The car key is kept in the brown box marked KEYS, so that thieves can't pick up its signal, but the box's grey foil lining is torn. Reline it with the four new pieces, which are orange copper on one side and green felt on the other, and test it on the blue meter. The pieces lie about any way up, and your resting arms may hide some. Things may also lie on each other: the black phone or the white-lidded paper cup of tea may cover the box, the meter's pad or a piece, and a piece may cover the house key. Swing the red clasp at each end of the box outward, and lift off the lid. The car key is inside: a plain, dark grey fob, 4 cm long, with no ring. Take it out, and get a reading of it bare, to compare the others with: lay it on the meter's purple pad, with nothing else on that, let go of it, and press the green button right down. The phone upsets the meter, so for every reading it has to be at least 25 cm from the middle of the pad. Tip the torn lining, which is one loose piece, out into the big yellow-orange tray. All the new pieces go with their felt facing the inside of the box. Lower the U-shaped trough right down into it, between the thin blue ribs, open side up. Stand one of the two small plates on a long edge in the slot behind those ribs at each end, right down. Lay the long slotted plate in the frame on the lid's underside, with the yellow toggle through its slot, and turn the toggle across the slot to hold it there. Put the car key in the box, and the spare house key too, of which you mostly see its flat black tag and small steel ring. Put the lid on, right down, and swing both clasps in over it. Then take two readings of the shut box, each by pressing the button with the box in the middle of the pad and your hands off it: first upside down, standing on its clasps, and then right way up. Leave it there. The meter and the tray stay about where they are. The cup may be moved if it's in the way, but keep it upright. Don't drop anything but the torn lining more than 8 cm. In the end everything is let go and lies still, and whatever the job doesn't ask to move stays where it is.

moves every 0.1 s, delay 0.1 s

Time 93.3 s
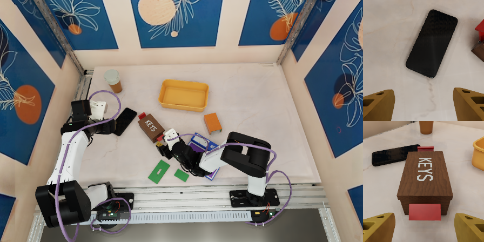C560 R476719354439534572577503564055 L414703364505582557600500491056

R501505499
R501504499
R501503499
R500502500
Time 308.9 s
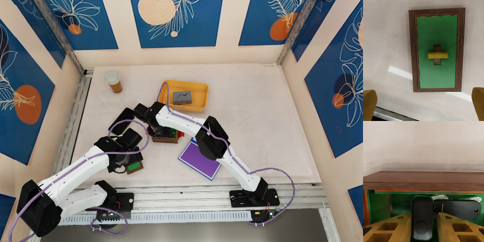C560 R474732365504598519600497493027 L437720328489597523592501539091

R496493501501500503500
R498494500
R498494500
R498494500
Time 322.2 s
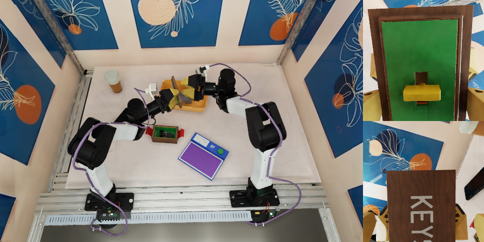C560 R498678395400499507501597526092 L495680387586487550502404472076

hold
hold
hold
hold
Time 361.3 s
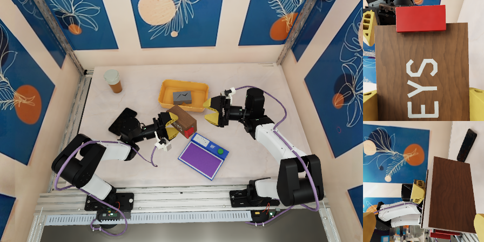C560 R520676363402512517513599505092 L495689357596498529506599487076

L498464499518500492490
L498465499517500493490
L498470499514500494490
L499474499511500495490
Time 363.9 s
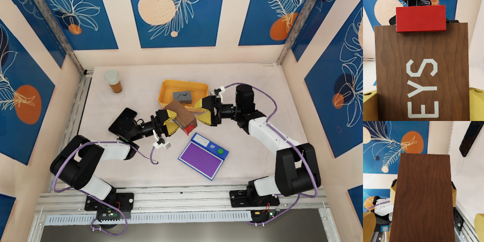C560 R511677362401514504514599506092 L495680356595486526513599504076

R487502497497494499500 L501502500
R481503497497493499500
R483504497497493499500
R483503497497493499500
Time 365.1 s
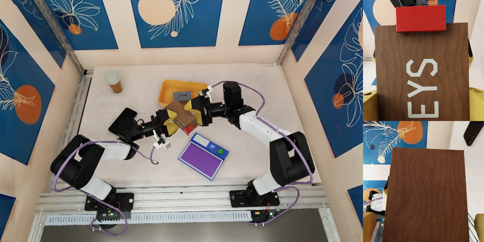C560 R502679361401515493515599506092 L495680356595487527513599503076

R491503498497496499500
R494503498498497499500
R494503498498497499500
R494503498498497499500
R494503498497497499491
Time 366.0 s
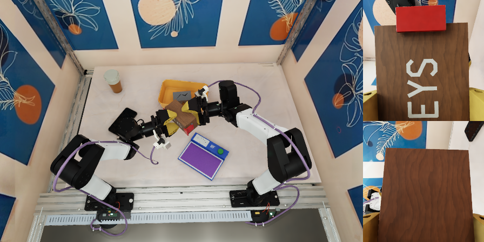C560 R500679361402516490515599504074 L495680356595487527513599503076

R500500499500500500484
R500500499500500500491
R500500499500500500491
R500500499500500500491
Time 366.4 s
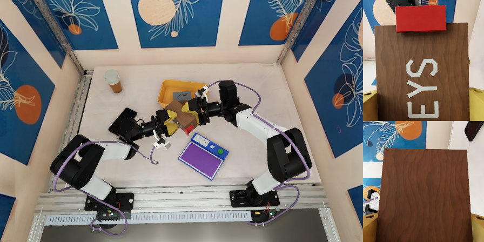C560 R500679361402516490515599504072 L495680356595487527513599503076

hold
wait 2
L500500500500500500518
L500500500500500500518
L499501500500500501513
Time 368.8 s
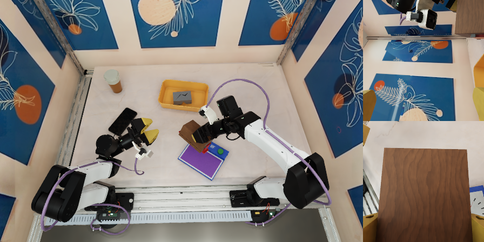C560 R515700348432572515560542568072 L472682350587485546513599509093

R523515493536502474490 L501505499
R507516487529496483490 L501504499
R491518481522490492490 L501503500
R493521488513493496490 L500501500
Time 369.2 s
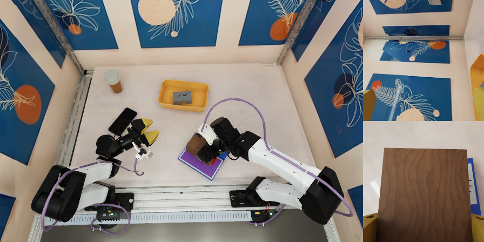C560 R520711337450582528560509580072 L472683350588486546512599507093

R500523497508498497490
R502508510508503500490
R498496515509503502490
R494488517509503504490
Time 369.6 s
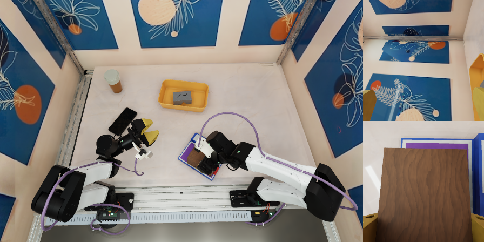C560 R521721330454585525554504584072 L472683350588486546512599507093

R494487516509503504490
R495489514508503503490
R496490513508503503490
R497490512506502502490
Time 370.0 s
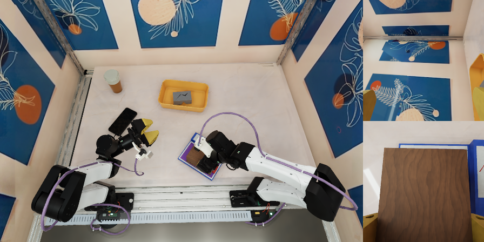C560 R520720332453584529555502584072 L472683350588486546512599507093

R498492509505502502490
R498494505503501502490
R498495503
R498495501
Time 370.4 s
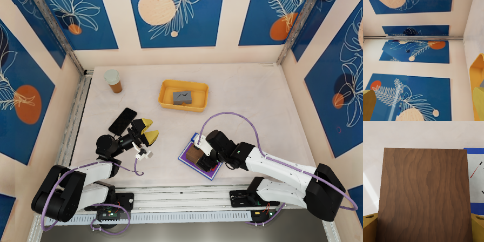C560 R520719334453582532555500583072 L472683350588486546512599507093

R499497500
hold
hold
hold
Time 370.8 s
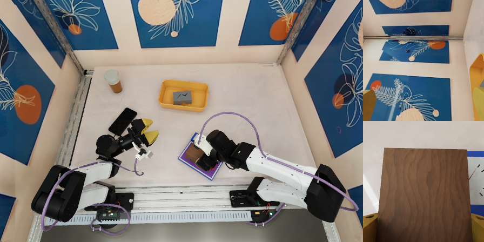C560 R519719334452582533556499583072 L472683350588486546512599507093

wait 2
R500503500
R499507501
R499510501500500499490
R500511500
R502515499
R504519499498500497490
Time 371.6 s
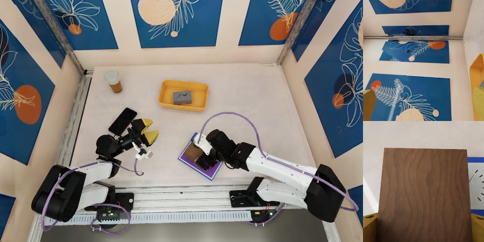C560 R518718335450580534556499583072 L472683350588486546512599507093

R504521498498500497490
R503521498498500496490
R503517498498500497490
R502514499498500497490
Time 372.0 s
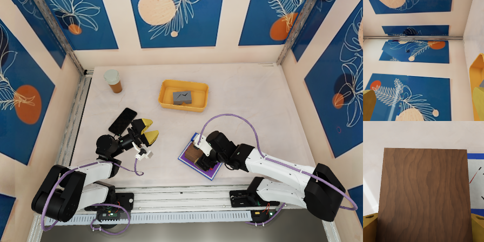C560 R519720335451580534556499583072 L472683350588486546512599507093

R503512499498500497490
R503512498498500497490
R503512497498500497522
R504513497498500497522
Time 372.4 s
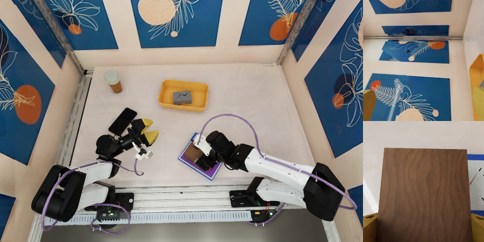C560 R518720335450580535556499583075 L472683350588486546512599507093

R505513497497500496514
R509517494495500494500
R510517492495500494500
R509512493496500495500
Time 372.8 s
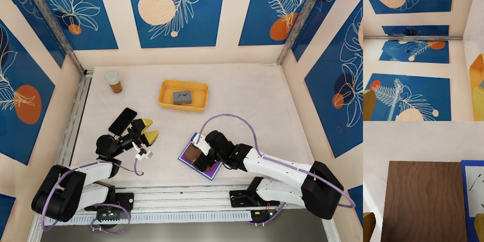C560 R517721336449579535556499583092 L472683350588486546512599507093

R507507495497500496500
R505504496498500497500
R505504496498500497500
R503503497
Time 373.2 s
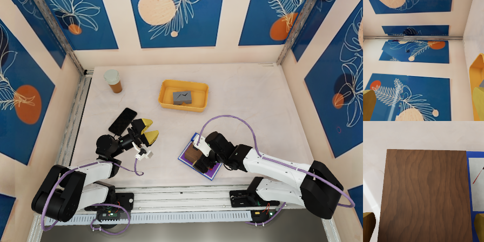C560 R518723335451580534556499583092 L472683350588486546512599507093

R502501499
hold
hold
hold
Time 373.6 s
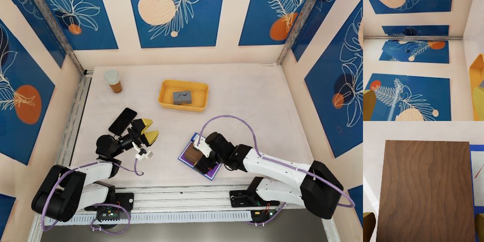C560 R519724334453582532556499583092 L472683350588486546512599507093

R499498501
R498498501
R498498501
R499498501
R499498501
R498498501
R506486495499500499500
R514475489497500496500
R516464488495497496491
R516459489493494497491
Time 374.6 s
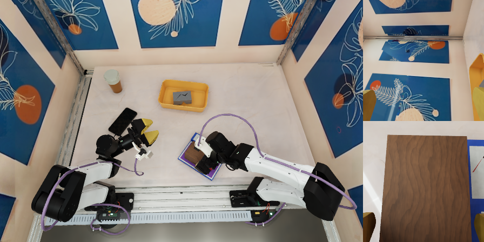C560 R521720333455584531556499583090 L472683350588486546512599507093

R521475494488494494482
R525489495484493493482
R526499496481493492482
R525502495479493492482
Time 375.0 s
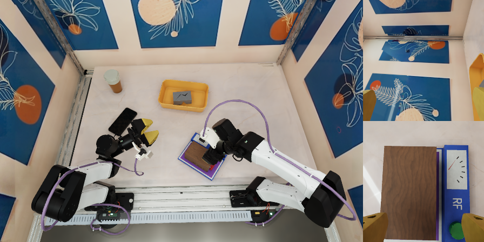C560 R529710337461589524556502583063 L472683350588486546512599507093

R522502496480493493482
R521501496481493494482
R520503499483494494482
R518504503484495495482
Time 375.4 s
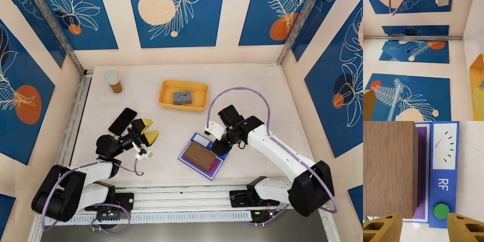C560 R537711342470595510555509583035 L472683350588486546512599507093

R516511501484497496482
R514516498484499498482
R508513492487499500485
R502512490492499502489
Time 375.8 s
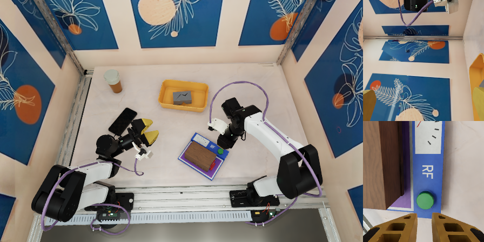C560 R542716345476597500556514581010 L472683350588486546512599507093

R497512490495499503493
R497515490495499503500
R497517490496499504500
R496514492496499504500
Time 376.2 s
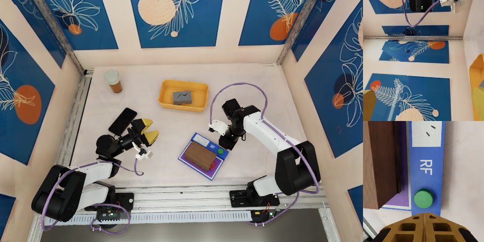C560 R543718344477597497556516581000 L472683350588486546512599507093

R496512493498500504500
R495512494499500505500
R496514493500500505500
R496513493500500505500
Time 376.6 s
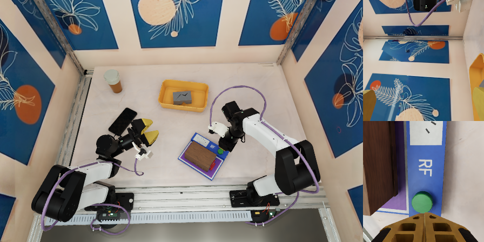C560 R543722344477597497555515582000 L472683350588486546512599507093

R495510495501500506500
R494505496501500506500
R494502496501500506500
R495500496500500505500
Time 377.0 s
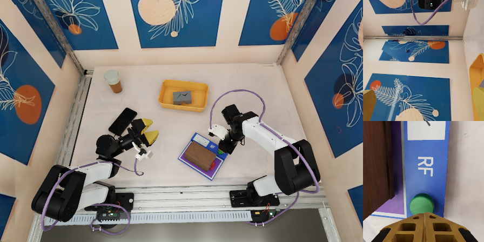C560 R543725344476597499555515582000 L472683350588486546512599507093

R495499494500500505500
R496499493499500505500
R496499493499500505500
R496499494499500504500
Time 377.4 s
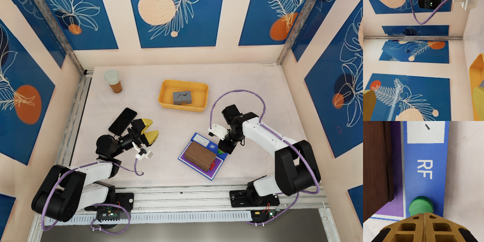C560 R542725343474597499555515582000 L472683350588486546512599507093

R498499496
R499500498
hold
hold
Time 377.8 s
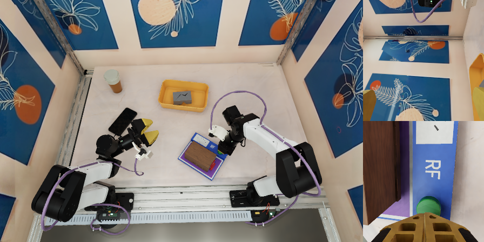C560 R542725342472596498554517582000 L472683350588486546512599507093

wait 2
R501503501498500499500
R501506501497500498500
R500509501495500498500
R500512501494500497500
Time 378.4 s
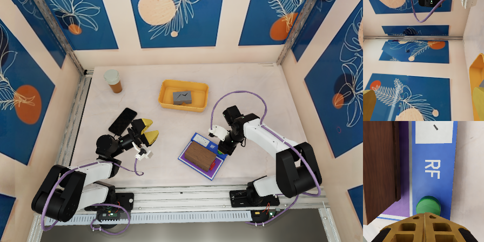C560 R542725342472596498555518582000 L472683350588486546512599507093

R500512502494500497500
R500510503495500498500
R499508504496500498500
R499507504496500498500
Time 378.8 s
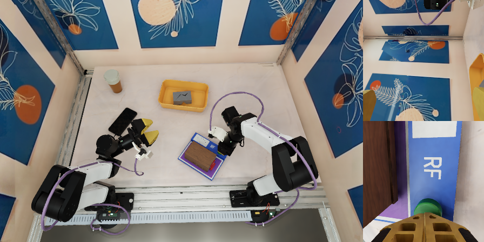C560 R542728342474596494555521581000 L472683350588486546512599507093

R499508504495499498500
R499508504495499497500
R499506504496499498500
R500506503497499498500
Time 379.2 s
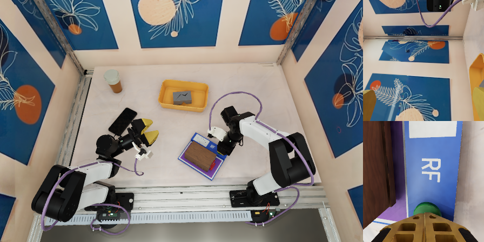C560 R542730342474596491555523580000 L472683350588486546512599507093

R500506503497499498500
R500506503497499498500
R500506502497499497500
R501506502497499497500
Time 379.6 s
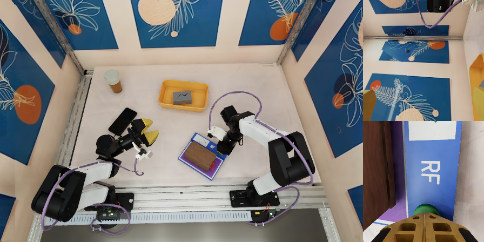C560 R542730342474596490555524580000 L472683350588486546512599507093

R501506501498500497500
R501506501
R501506501
R501506501
R501506501
R502506501
R502506501
R501506501
R501506501
R503489496498500498500
R505472491498500497500
R502457496502500499514
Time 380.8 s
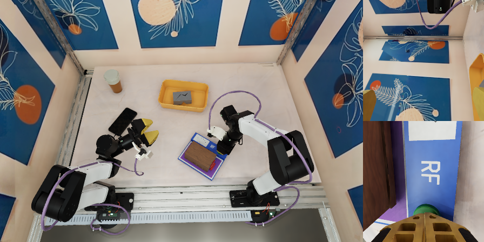C560 R542728342474596489555524580000 L472683350588486546512599507093

R500447500506500501508
R489450499511503504522
R480458494513506507516
R474470489514507508532
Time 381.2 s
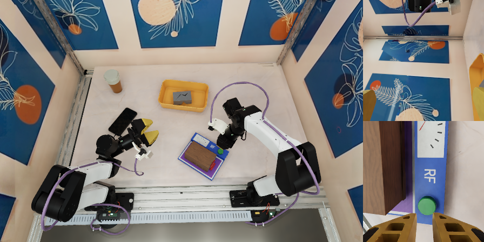C560 R539715345469595500555517582020 L472683350588486546512599507093

R470479490516507509523
R471490493516507509531
R471494498517508509521
R473498497515506508526
